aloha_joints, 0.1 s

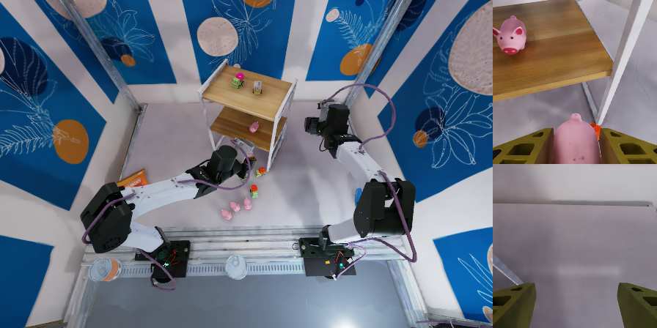R joints 0 85 61 -6 0 0, 456 -306 212, 86 1 -51, 1 -100 0, 57. L joints -50 85 51 7 -9 -5, 305 -22 189, 67 -58 -45, -65 -76 0, 30. Camera -110 -12 850, 50 0 -87, -2 -100 -1
[-0.880, 1.481, 0.896, 0.130, -0.154, -0.080, 0.32, 0.006, 1.489, 1.058, -0.099, 0.004, 0.006, 0.61]

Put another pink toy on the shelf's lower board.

[-0.866, 1.512, 0.947, 0.207, -0.221, -0.084, 0.10, 0.006, 1.489, 1.058, -0.099, 0.004, 0.006, 0.61]
